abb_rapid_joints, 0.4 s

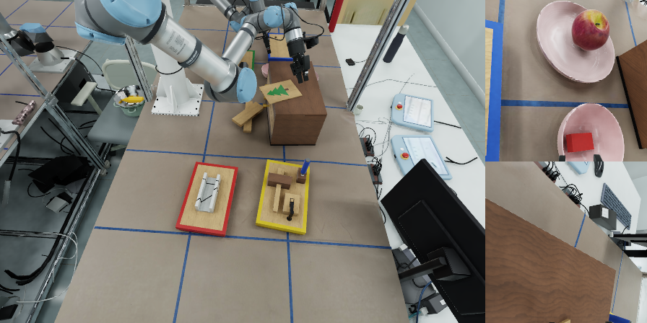R joints 40 -20 71 -129 77 32, 654 -144 278, 30 -67 -68, 28 -62 73, 50. L joints -46 -98 -94 -154 -115 -74, 515 328 128, 33 -48 -81, -9 -87 48, 30. Camera 415 -1131 1006, -2 57 -82, 100 5 1
T_ROB_R: MoveAbsJ [39.9,-20.1,71.0,-129.3,77.0,32.2], vmax, fine, tool0;
T_ROB_R: g_MoveTo 50.1;
T_ROB_L: MoveAbsJ [-46.4,-98.1,-94.3,-153.9,-115.0,-73.7], vmax, fine, tool0;
T_ROB_L: g_MoveTo 29.9;

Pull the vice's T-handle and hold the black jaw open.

T_ROB_R: g_MoveTo 49.9;
T_ROB_L: MoveAbsJ [-44.6,-90.0,-104.4,-156.7,-114.1,-59.1], vmax, fine, tool0;
